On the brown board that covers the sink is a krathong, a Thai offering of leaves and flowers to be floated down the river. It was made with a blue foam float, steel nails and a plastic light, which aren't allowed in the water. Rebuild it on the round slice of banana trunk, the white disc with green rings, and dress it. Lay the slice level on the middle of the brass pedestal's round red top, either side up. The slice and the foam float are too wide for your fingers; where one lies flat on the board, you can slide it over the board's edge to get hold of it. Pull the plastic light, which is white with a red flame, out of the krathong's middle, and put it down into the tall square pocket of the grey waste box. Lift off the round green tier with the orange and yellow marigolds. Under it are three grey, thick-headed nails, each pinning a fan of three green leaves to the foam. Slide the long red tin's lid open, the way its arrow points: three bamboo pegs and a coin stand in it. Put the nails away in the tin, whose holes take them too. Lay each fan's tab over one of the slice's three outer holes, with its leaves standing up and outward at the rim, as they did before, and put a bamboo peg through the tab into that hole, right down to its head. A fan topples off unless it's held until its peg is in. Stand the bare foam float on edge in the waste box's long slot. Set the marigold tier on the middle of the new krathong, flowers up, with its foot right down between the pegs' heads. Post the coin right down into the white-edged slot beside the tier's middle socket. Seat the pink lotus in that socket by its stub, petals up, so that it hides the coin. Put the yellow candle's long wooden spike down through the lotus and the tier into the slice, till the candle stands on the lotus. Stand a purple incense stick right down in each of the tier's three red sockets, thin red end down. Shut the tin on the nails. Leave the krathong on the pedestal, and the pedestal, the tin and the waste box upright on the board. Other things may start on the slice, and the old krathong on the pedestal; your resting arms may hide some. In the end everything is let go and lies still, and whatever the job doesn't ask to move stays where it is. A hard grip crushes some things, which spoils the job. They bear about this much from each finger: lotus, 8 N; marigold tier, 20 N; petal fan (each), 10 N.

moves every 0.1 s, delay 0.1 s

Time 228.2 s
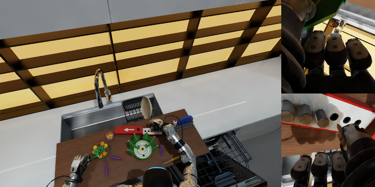C551 R514736360455586478541498409014e563713304 L425724304553572545491452588004e443729248

L536498491500515500500
L537498490500515500500
L538499490500515500500
L536499490500514500500
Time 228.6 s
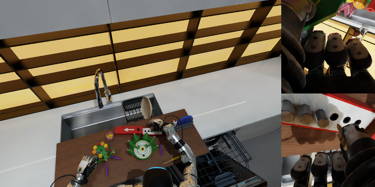C551 R514736360455586478541498409014e563713304 L438723300560572535507452587004e446731244

L537498490500514500500
L538499489500515500500
L536499490499514500500e505497487
L537499491499514500500e504497488
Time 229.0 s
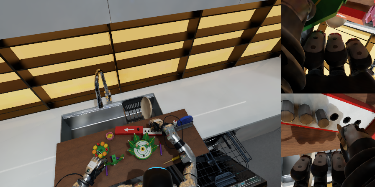C551 R514736360455586478541498409014e563713304 L451722296564572525522451584004e449732240

L539500492500515500500
L535499494501513499500
L535500497500511499500
L538501500499510499500
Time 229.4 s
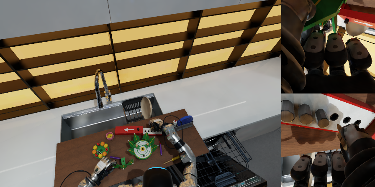C551 R514736360455586478541498409014e563713304 L463721293567572515536450579004e450732237

L529503501498507500500
L529503504498505501500
L533503508498504500500
L525503507498503500500
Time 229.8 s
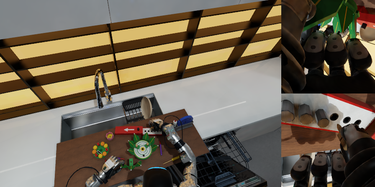C551 R514736360455586478541498409014e563713304 L474721294568572508543450575004e452733238

L524503508
L524503510498501500500
L520503508
L516503510498499500500
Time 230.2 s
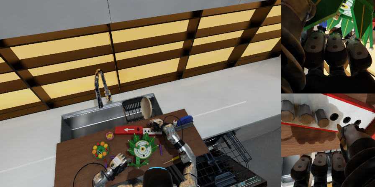C551 R514736360455586478541498409014e563713304 L483721297569573506546451574004e453735240

L513503512498497500500
L513503512499496500500
L510503510499496500500
L508503509499496500500e499500502
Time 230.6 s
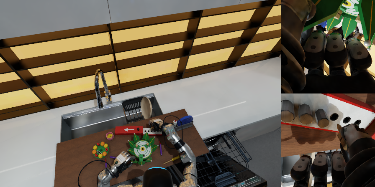C551 R514736360455586478541498409014e563713304 L488721300568573507544451575004e454737242

L507502509499497500500e498499502
L507503508499497500500
L505502506
L505502506499497500500
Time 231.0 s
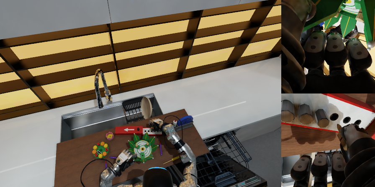C551 R514736360455586478541498409014e563713304 L490721303568573510541451577004e454737243

L505502507499497500500
L504502505
L502502503
L501501501
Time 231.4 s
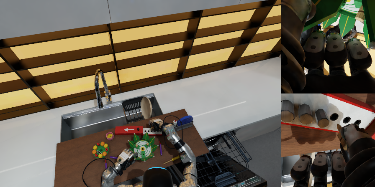C551 R514736360455586478541498409014e563713304 L491722304568573511540451578004e454738244

L501501501
L501501501
L501501501
hold
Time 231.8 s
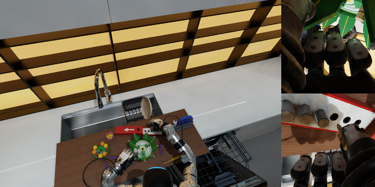C551 R514736360455586478541498409014e563713304 L491722304568573511539452578004e454738244

hold
hold
hold
R499492496500499500500 L501502500
